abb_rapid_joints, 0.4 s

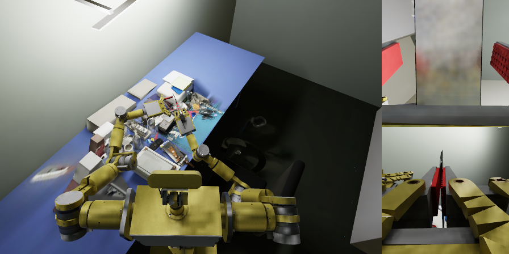R joints -71 107 -143 83 101 34 61, 679 42 319, 90 37 22, 31 -92 25, 3. L joints -140 -105 78 -50 -62 64 -82, 737 59 265, 44 -90 -7, 85 39 35, 83. Camera -185 -44 1312, 57 0 -82, 1 -100 1
T_ROB_R: MoveAbsJ [-70.8,107.4,-143.4,83.4,100.7,34.0,60.6], vmax, fine, tool0;
T_ROB_R: g_MoveTo 2.8;
T_ROB_L: MoveAbsJ [-140.1,-105.5,78.3,-50.5,-61.7,64.1,-81.8], vmax, fine, tool0;
T_ROB_L: g_MoveTo 83.0;

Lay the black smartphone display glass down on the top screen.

T_ROB_R: g_MoveTo 0.0;
T_ROB_L: MoveAbsJ [-139.9,-103.5,83.8,-49.4,-66.4,61.2,-82.2], vmax, fine, tool0;
